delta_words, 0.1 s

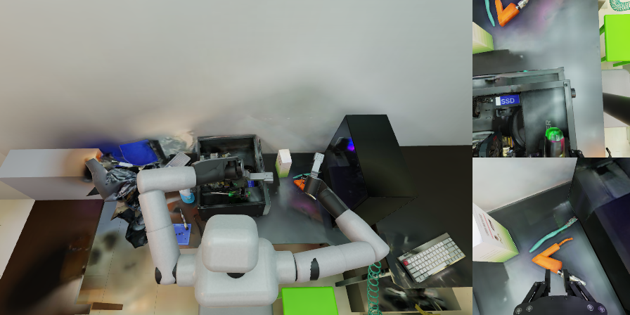R 398 1175 607, 23 81 53, 92 0 -40, 18. L 44 1117 489, 19 98 1, 1 1 -100, 30. Camera 1346, 0 85 53, 100 0 0

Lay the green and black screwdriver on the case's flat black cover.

R right 0 close 1 L right 5 down 6 away 4 ccw 1 tipleft 1 close 11
